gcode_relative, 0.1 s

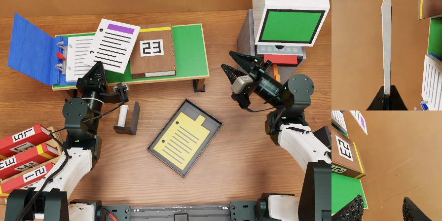R 382 -145 268, 67 74 3, 33 -34 88, 40. L 399 212 238, 99 -12 -3, -3 1 -100, 4. Camera 16 22 931, 34 1 -94, -3 -100 -2

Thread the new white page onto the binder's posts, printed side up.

T1 G91 G1 X-4.1 Y-12.3 Z-3.2 A2.8 B5.0 C-4.8 S44.6
T2 G91 G1 X4.7 Y1.0 Z-4.7 A0.2 B-0.1 C1.5 S0.0
